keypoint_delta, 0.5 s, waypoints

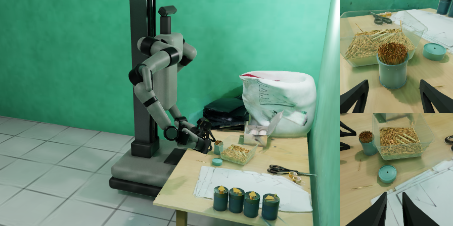R 184 710 1462, 58 52 63, 73 0 -68, 19. L 223 799 1722, 67 21 -72, -73 -1 -68, 63. Base. Camera 848, 0 34 94, 100 0 0

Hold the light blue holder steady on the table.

R500500500497500503503500497 L527502483498497498505495504 B500500500
